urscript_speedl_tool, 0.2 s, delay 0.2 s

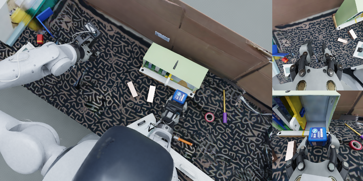R 193 1186 157, 43 27 86, 89 0 -45, 61. L -168 1055 358, 45 79 42, 68 0 -74, 28. Camera 1272, 0 99 17, 100 0 0

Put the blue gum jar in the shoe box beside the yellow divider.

speedl(in_tool([0.009, -0.023, 0.022, -0.02, 0.00, 0.00]), a=5) # right
rq_move(212) # right
speedl(in_tool([0.000, 0.000, 0.000, 0.00, 0.00, 0.00]), a=5) # left
rq_move(194) # left
